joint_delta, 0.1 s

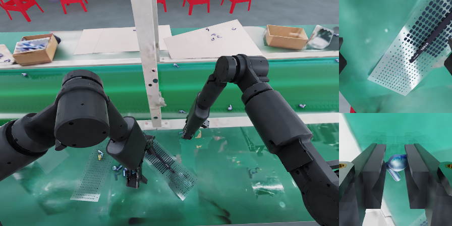R joints -33 105 92 -31 0 83 114, 625 -99 37, 7 18 -98, -98 22 -2, 15. L joints -135 -108 148 -75 -38 102 -147, 472 28 94, -4 -19 -98, 98 -22 0, 76. Torso joints 124. Base. Camera 308 -44 613, 58 1 -81, 1 -100 -1

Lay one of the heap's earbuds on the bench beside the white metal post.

R527492527556493468482495 L500500500500500500500502 B500500500
